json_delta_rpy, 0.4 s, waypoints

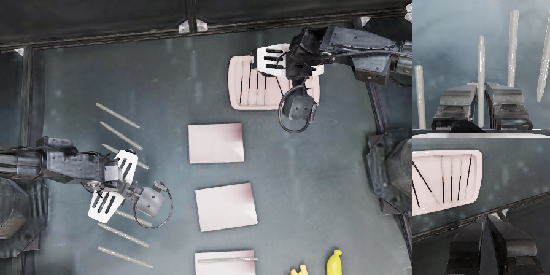R 224 -134 161, 30 38 -87, -5 92 39, 0. L 13 201 14, 0 -1 -100, -88 47 -1, 7. Camera -184 14 937, 32 -2 -95, -10 -100 -1

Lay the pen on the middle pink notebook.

{"right": {"position": {"x": 31.2, "y": -55.5, "z": -107.0}, "rotation": {"roll": -21.0, "pitch": 15.4, "yaw": 6.0}, "grip": 0.16}, "left": {"grip": 0.00}}
